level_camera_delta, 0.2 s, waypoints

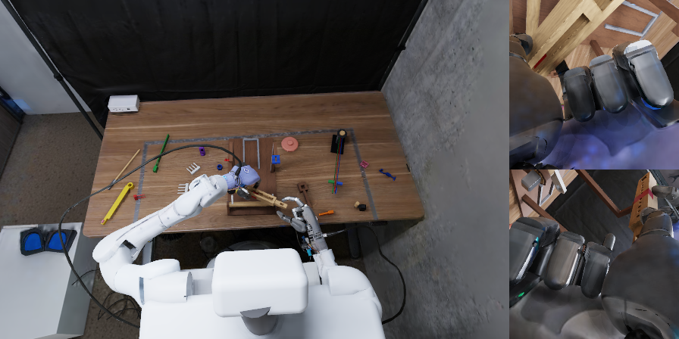R 110 1135 462, -92 15 36, -36 5 -93, 44, tips -64 -139 237, -61 -192 237, -27 -148 136, -6 -149 133, 15 -156 127. L -7 1107 512, 0 100 -1, 44 1 90, 26, tips -53 155 228, -54 191 229, -23 156 128, -4 159 124, 14 165 116. Camera 1304, 0 87 48, 100 0 0

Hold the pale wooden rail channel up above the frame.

R500479495501509517502t500499500i500500500 L500500500500500500474t500500500
